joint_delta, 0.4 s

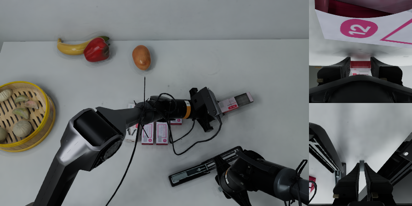R joints 47 82 -28 -1 41 109, 126 -163 39, 1 1 -100, -88 -48 -1, 12. L joints -42 135 -85 67 -29 -46, 366 -161 17, 24 -81 -54, 96 30 -1, 36. Camera 3 2 830, 43 4 -90, 3 -100 -3

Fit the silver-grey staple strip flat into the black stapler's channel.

R510532354553638508497 L500500500500500500499
